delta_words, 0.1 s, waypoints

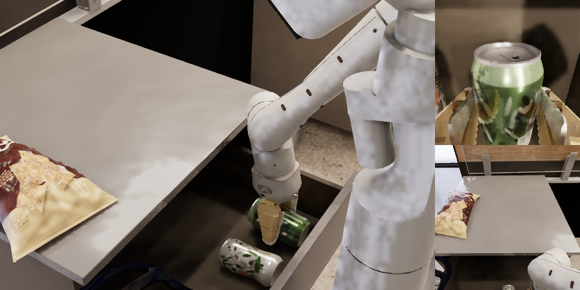R 128 990 952, 11 99 -7, 54 0 84, 69. Camera 777, 0 63 78, 100 0 0

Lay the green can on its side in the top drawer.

R down 10 tipaway 0 close 10
